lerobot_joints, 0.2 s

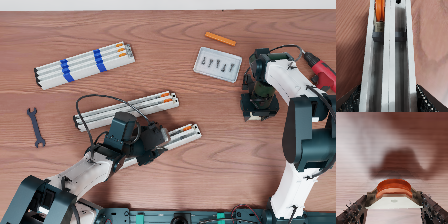R joints 4 118 81 -67 -1 1, 314 -233 30, -26 -1 -97, 3 -100 0, 49. L joints -24 81 22 5 32 35, 229 65 41, 26 -66 -70, -93 -37 0, 42. Camera 21 10 900, 34 4 -94, 1 -100 -4
{"right_j1.pos": 4.4, "right_j2.pos": 118.5, "right_j3.pos": 81.0, "right_j4.pos": -67.4, "right_j5.pos": -0.7, "right_j6.pos": 1.3, "right_grip.pos": 51, "left_j1.pos": -23.5, "left_j2.pos": 81.1, "left_j3.pos": 22.2, "left_j4.pos": 4.6, "left_j5.pos": 31.8, "left_j6.pos": 35.2, "left_grip.pos": 43}

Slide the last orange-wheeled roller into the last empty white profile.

{"right_j1.pos": 4.5, "right_j2.pos": 105.9, "right_j3.pos": 70.2, "right_j4.pos": -56.1, "right_j5.pos": -0.3, "right_j6.pos": 1.6, "right_grip.pos": 7, "left_j1.pos": -23.5, "left_j2.pos": 81.1, "left_j3.pos": 22.2, "left_j4.pos": 4.6, "left_j5.pos": 31.8, "left_j6.pos": 35.2, "left_grip.pos": 0}
